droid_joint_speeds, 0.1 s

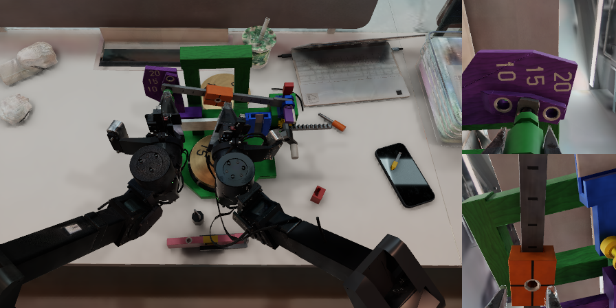R joints 49 115 73 42 39 105, 448 48 238, 98 19 -2, -7 26 -96, 27. L joints -32 92 48 48 -41 -87, 438 153 263, 99 14 0, 0 0 100, 24. Camera 17 -5 862, 48 4 -88, 11 -99 1

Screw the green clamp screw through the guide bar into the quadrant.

[-0.39, -0.40, -0.57, 0.16, -0.38, -0.04, 0.70, 0.00, 0.00, 0.00, 0.00, 0.00, 0.00, 0.91]
